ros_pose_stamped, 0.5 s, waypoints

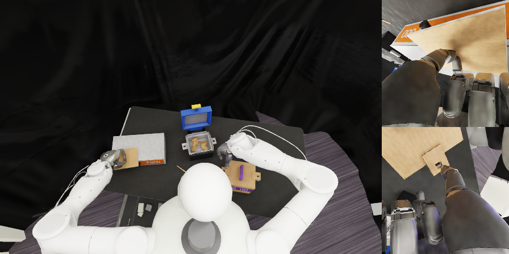R 390 -141 170, -41 -9 -91, -87 -26 42, 55, tips -47 -66 205, -45 -134 203, -23 -72 106, -6 -78 95, 15 -80 89. L 425 416 98, 19 -34 -92, 91 41 4, 0, tips -37 95 191, -37 102 192, -18 76 104, 0 81 93, 21 83 87. Camera 10 32 1243, 48 1 -88, 2 -100 0
right_pose: {position: {x: 0.3897, y: -0.1409, z: 0.1704}, orientation: {x: 0.782, y: -0.586, z: -0.138, w: 0.162}}
right_gripper: {position: 0.0553}
right_thumb: {thumb_x: -0.0473, thumb_y: -0.0658, thumb_z: 0.2053}
right_index: {index_x: -0.0455, index_y: -0.1337, index_z: 0.2029}
right_middle: {middle_x: -0.0233, middle_y: -0.0719, middle_z: 0.1060}
right_ring: {ring_x: -0.0055, ring_y: -0.0775, ring_z: 0.0947}
right_little: {little_x: 0.0152, little_y: -0.0798, little_z: 0.0886}
left_pose: {position: {x: 0.4251, y: 0.4159, z: 0.0981}, orientation: {x: 0.536, y: 0.820, z: -0.094, w: 0.177}}
left_gripper: {position: 0.0000}
left_thumb: {thumb_x: -0.0372, thumb_y: 0.0952, thumb_z: 0.1910}
left_index: {index_x: -0.0373, index_y: 0.1020, index_z: 0.1919}
left_middle: {middle_x: -0.0182, middle_y: 0.0760, middle_z: 0.1039}
left_ring: {ring_x: -0.0002, ring_y: 0.0813, ring_z: 0.0929}
left_little: {little_x: 0.0206, little_y: 0.0830, little_z: 0.0867}

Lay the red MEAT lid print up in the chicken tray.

right_pose: {position: {x: 0.3897, y: -0.1411, z: 0.1704}, orientation: {x: 0.782, y: -0.586, z: -0.138, w: 0.163}}
right_gripper: {position: 0.0572}
right_thumb: {thumb_x: -0.0473, thumb_y: -0.0661, thumb_z: 0.2053}
left_pose: {position: {x: 0.4068, y: 0.4163, z: 0.1286}, orientation: {x: 0.458, y: 0.851, z: -0.165, w: 0.196}}
left_gripper: {position: 0.0260}
left_thumb: {thumb_x: -0.0434, thumb_y: 0.0829, thumb_z: 0.1972}
left_index: {index_x: -0.0414, index_y: 0.1150, index_z: 0.1977}
left_little: {little_x: 0.0206, little_y: 0.0829, little_z: 0.0868}
